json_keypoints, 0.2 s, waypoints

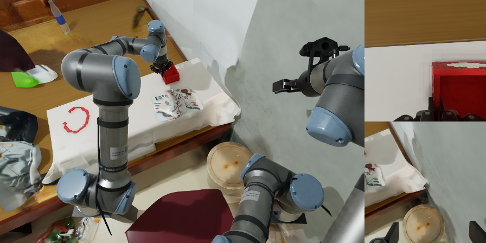R 265 -317 428, 48 3 -87, 1 -100 -3, 87. L 684 159 44, -1 0 -100, 41 -91 0, 7. Camera -169 0 963, 51 3 -86, 3 -100 -2
{"right": {"points": [206.3, -320.6, 532.9, 264.0, -263.7, 429.4, 265.0, -371.0, 426.6]}, "left": {"points": [685.5, 158.8, 164.1, 689.8, 146.5, 44.1, 678.6, 171.0, 44.2]}}

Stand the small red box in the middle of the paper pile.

{"right": {"points": [206.3, -320.7, 532.9, 264.0, -263.7, 429.4, 265.0, -371.0, 426.6]}, "left": {"points": [684.0, 157.7, 183.0, 687.4, 148.3, 63.0, 679.0, 166.9, 63.0]}}
